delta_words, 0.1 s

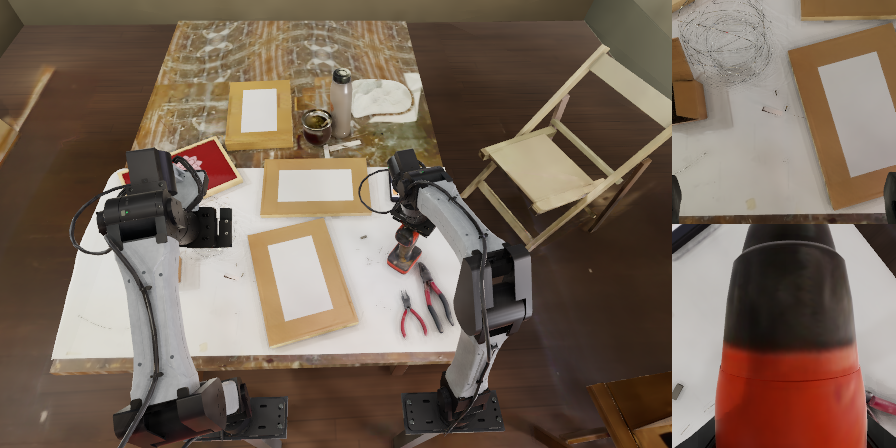R 213 778 534, 26 92 30, 79 -2 -61, 45. L -241 605 393, -1 87 49, 100 -1 3, 98. Camera 929, 1 83 56, 100 -2 0

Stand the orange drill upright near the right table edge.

R up 39 near 1 tipaway 0 close 45 L right 0
